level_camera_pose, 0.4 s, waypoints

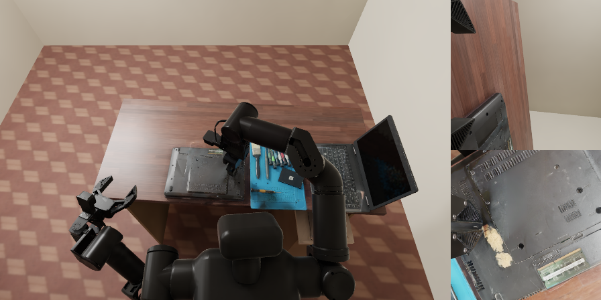R 23 1044 530, 0 100 0, 51 0 86, 8. L -398 976 465, 35 25 90, 93 1 -37, 103. Camera 1098, -1 85 52, 100 1 0
R506761382500600500551500586008 L401744366535525590593501463103

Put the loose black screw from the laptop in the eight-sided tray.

R506763382500600500552500586009
